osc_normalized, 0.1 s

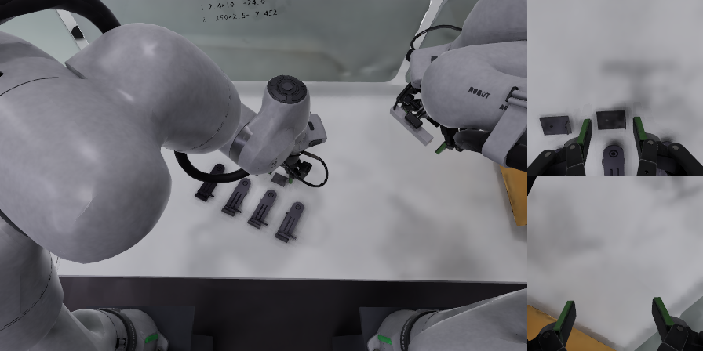R 386 -309 236, 0 0 -100, 77 63 0, 90. L 398 -35 30, 2 -1 -100, -46 -89 0, 54. Camera 3 2 849, 43 1 -90, 0 -100 -1

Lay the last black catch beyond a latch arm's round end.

[0.000, 0.000, 0.000, 0.000, 0.000, 0.000, -1.00, 0.043, 0.109, 0.040, 0.000, 0.003, 0.041, -0.20]
